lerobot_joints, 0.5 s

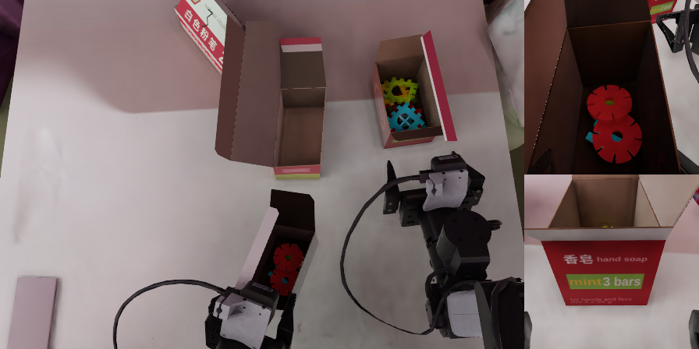R joints 6 109 19 71 -3 -1, 391 -180 55, 93 15 -33, 16 -99 0, 98. L joints -69 46 24 -23 -38 -37, 180 51 138, 78 -30 -55, -31 -95 8, 65. Camera 160 -14 873, 25 10 -96, 4 -99 -10
{"right_j1.pos": 5.6, "right_j2.pos": 109.2, "right_j3.pos": 18.9, "right_j4.pos": 71.2, "right_j5.pos": -3.2, "right_j6.pos": -1.2, "right_grip.pos": 100, "left_j1.pos": -69.2, "left_j2.pos": 45.9, "left_j3.pos": 23.7, "left_j4.pos": -22.6, "left_j5.pos": -38.3, "left_j6.pos": -37.1, "left_grip.pos": 66}

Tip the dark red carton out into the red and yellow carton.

{"right_j1.pos": 5.6, "right_j2.pos": 109.2, "right_j3.pos": 18.9, "right_j4.pos": 71.2, "right_j5.pos": -3.2, "right_j6.pos": -1.2, "right_grip.pos": 100, "left_j1.pos": -57.0, "left_j2.pos": 65.3, "left_j3.pos": 52.2, "left_j4.pos": -42.0, "left_j5.pos": -26.3, "left_j6.pos": -56.9, "left_grip.pos": 61}
